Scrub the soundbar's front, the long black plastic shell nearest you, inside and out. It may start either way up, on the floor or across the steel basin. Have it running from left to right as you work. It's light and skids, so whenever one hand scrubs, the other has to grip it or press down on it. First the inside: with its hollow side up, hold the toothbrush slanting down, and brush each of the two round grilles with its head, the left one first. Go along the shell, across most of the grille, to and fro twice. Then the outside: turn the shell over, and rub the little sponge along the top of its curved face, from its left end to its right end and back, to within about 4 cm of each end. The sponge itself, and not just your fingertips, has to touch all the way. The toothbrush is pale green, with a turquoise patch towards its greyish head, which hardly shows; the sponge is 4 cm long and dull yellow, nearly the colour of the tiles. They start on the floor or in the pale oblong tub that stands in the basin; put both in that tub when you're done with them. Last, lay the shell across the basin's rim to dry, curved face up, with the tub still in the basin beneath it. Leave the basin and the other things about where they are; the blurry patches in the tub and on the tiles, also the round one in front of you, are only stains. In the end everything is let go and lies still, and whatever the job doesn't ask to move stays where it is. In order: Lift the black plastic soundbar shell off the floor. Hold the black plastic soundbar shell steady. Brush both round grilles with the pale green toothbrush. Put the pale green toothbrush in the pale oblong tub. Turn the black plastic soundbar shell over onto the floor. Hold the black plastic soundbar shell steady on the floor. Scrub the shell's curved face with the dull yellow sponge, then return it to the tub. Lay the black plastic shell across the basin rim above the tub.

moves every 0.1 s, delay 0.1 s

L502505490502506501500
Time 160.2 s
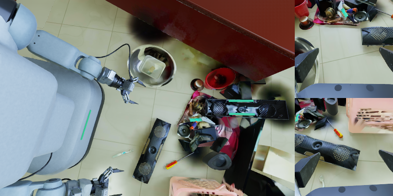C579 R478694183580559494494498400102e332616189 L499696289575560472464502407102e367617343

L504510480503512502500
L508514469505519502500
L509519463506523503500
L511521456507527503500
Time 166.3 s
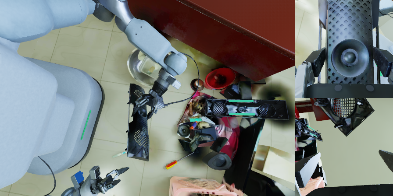C579 R484664204582472549475404488102e352627165 L493673256446532422425440528074e464619362

R506496514476488482500e531506472
R507495513476488482500e531502470
R506494514476487482500 L501498499e509489503
R506494514477488482500 Le511486504
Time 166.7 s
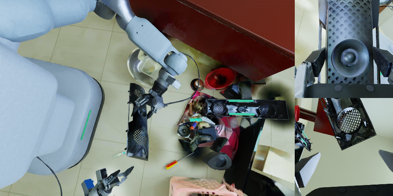C579 R486662210564474572450414513102e363629155 L492673255446531422425440528074e466616363

R506494512478488482500
R505495511481490485500
R505494509485492488500
R503495509488494491500 Le507491501
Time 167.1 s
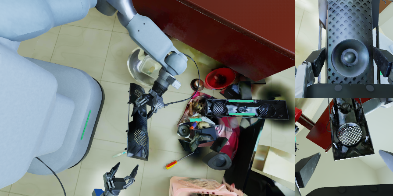C579 R487661215548484586431433526102e372628148 L492673256445532423425440528074e468613364

R503496507490495492500e512493486 Le509489502
R501497504495497495500e508494489
hold
hold
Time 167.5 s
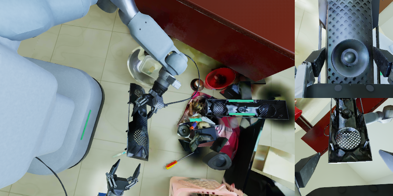C579 R488660217543488590425440528102e375627145 L492673256445532423425440528074e470610364

hold
hold
R504499509
R508497519500501501500
R509495525
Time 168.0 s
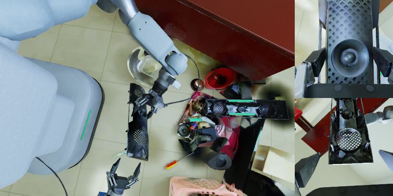C579 R490660219544489589426440529102e376628145 L492673256445532423425440528074e470610364

R508495525
R508496520
R508497518
R504498510500501500469
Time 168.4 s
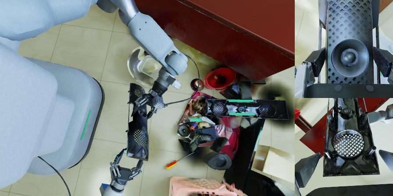C579 R493659227544489589426440529102e377630148 L492673256445532423425440528074e470610364

R501498505500500500469
R499500501500500500477
R500500500500500500485
R500500500500500500485
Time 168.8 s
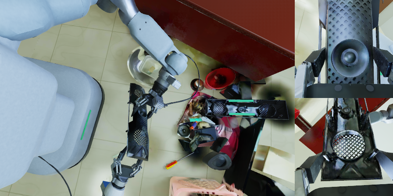C579 R493658228544489589426440530086e377631148 L492673256445532423425440528074e470610364

R500500501500500500485
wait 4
L500500500500500500518
L500500500500500500518
L500500500500500501515
L500500500500500501505
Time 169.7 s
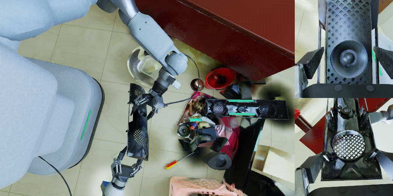C579 R493659229544489589426440530086e377631148 L492673256445532423425440528090e470609365

L507497509e508488503
L513493518e509483505
R501504498502502506490 L519492526502502496500
R501509496503504511490 L519490526502504493500
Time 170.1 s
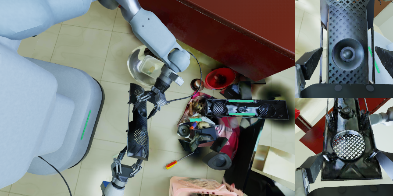C579 R493659228546489588428437530086e376631149 L496670261444532423425441529090e473605365

R502519493504506520490 L511490513503510485500
R503524491505508526490 L503492502505514478500
R503527490505509529490 L494488491504518475500e513475503
R502527490506509530490 L492488490504519474500e513474503
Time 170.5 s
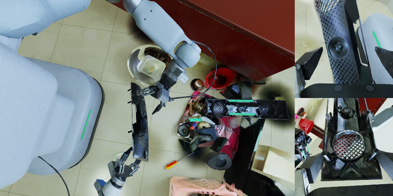C579 R495668225557502582459414531086e371629150 L499667264444553436417460540090e476599367

R502527490506510530490 L490491489505519473500
R503527490506510530490e494494496 L489492488505519473500
R503527490507509530490e501493491 L485499483505520474500
R503530489506508530490 L483505479505520474500
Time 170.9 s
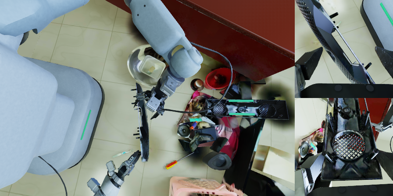C579 R497680220564522574506403524086e368628150 L497666260456578456420488559090e481592366

R504531489506509530490 L477516472505520474490e519496483
R506530488506509529490e515497487 L474525469505520474490e523501476
R507531487506509529490e523495480 L468537463505520475483
R505537484504509530490 L465545459504518477488
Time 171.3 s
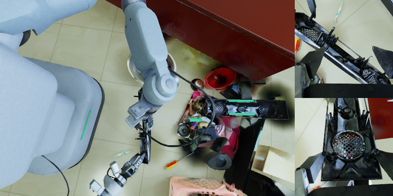C579 R498693216559542569550414511086e372628148 L491676247481594472439511579079e489594355

R505538484505509531490 L461551459504516481483
R507538483506509531490 L462555461504514484488
R509539481505510530490 L465556462504513485483
R508542481505510530490 L469558463505512484488e498545432
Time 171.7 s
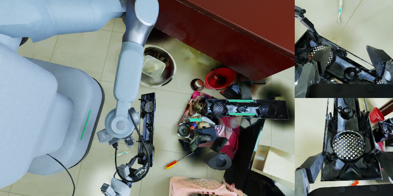C579 R500709210544561566583445495086e384631147 L478697229502598478461521590060e496607332

R508542481506510530490 L469559463505511484483e487549432
R509543479506510531490 L466560464505510486489
R508542479505509528490 L470561466505510486484
R508540481504509525490 L475561468505510485489e461542443
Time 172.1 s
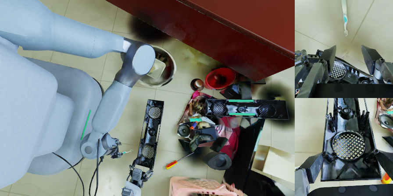C579 R502724204525569568597484480086e400637151 L467718212521596481482524595042e491623306

R505536486502506517490 L480558477504508488488e455541462
R503531491501503510490 L482554485504505492493
R499524494501501505490 L494541495503502496500
R499518496 L498529500e473520505
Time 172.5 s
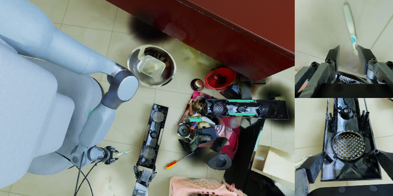C579 R504736202517571569597502475086e412640155 L460738203532593482493522597030e478635292

R499510496 L503516504e482515511
R500504498 L497508505
R501500498
hold
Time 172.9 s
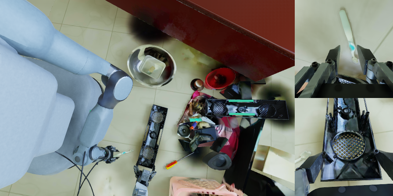C579 R503739201516571569597502475086e414640157 L460742204532593482493521598030e473639293

hold
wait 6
L500503499
L500505499
L499506499e484511508
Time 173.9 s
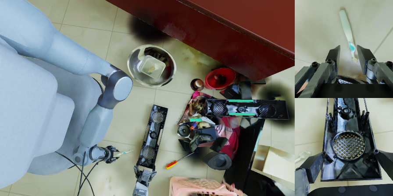C579 R504739201516571569597502475086e414640156 L460743204532593483493521598030e471640294

L499507499e480513511
L496509502
L500508501500500500500
L501507499e483509508
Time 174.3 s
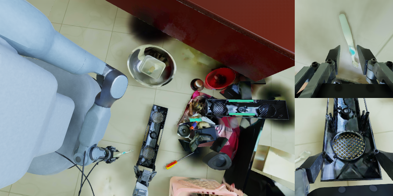C579 R504739201516571569597502475086e414640156 L460745204532593482493521598030e465643296

L500507499e478512510
L496508503
L499508503
L501507501
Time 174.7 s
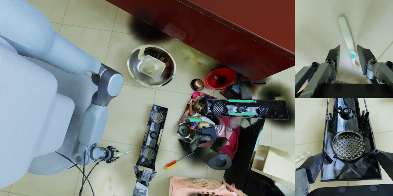C579 R504739201516571568597502475086e414640156 L460748203532593482494521598030e460646298

L501505501e483507506
L500504500e481508508
L497505503
L500505502
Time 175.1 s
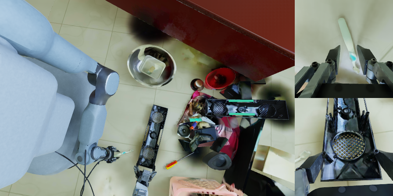C579 R504739201516571568597502475086e414640156 L460749203532593482494521598030e456648299

L501504501
L500504503e489504506
L500500500
L500500500500500500500
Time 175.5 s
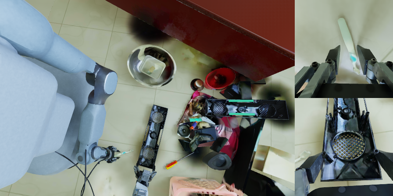C579 R504739201516571568597502475086e414640156 L460750203533593482494521597030e454649300

hold
hold
L500502500500500500489
L500503500500500500489
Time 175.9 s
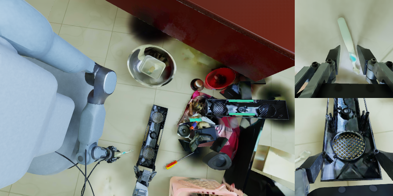C579 R504739201516571568597502475086e414640156 L460750203533593481494522597027e453649300

L499502501500500500474
L499502501500500500479
L499501501500500500489
L500501501500500500492
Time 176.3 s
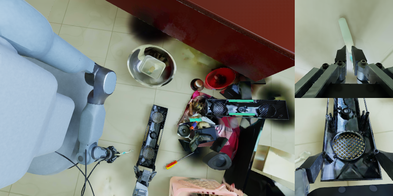C579 R504739201516571568597502475086e414640156 L460750202533593481494522597009e453649301

L500501501500500500492
L500501501500500500492
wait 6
R500501500 L503490504498497501492
R500502500 L506480507496495502492
R500503501 L515472512488487504492
R500503501 L522468516481481506492e485499559
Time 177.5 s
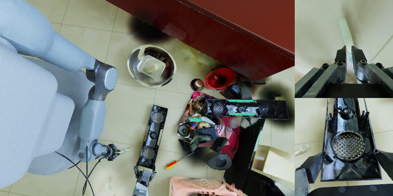C579 R504739200516571569597502475086e415640156 L463745206532592477485529595009e452648310

R500503501 L527471526480477508492e472498567
R499502502 L525472525479476509492
R499502502 L528471523478475508492
R499502502 L530473526478475507492e456490548
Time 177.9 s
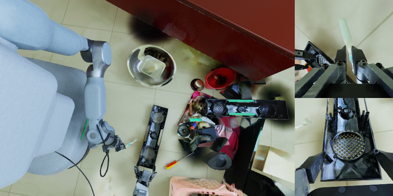C579 R504739200516571569597502475086e415640157 L474736218532587462452549572009e441646333

R499502502 L529474526479475507492e449489541
R499502502 L528476528479475508492
R499502502 L531476528479476507492
R499502501 L532476530479476506492
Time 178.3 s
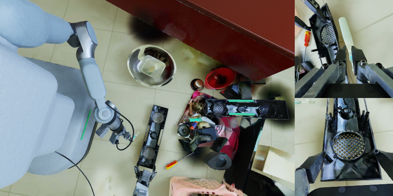C579 R504739201517571569597502475086e415640157 L485727229538577449426559534009e425641347

R498502501 L531477530480476507492e458487515
R498501500 L530478531480476507492e459489509
L532477530479475507492
L531478531480475507492
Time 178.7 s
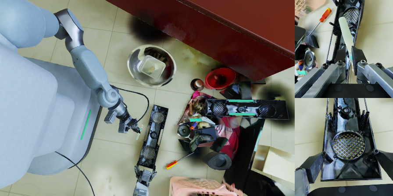C579 R504739201517571569597502475086e415640157 L496718241549566443416553489009e410636353

L532477531480475507492
L531477530480476507492
L531477531480476507492
L531477532480475506492
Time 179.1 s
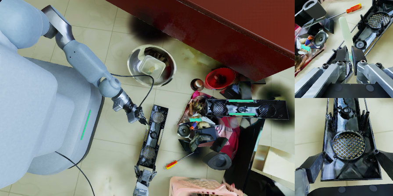C579 R504739201517571569597502475086e415640157 L507710253562556444422534447009e398634351

L531478532480475506492
L531480532479475507492
L532483532480476507492
L532485532480476506492
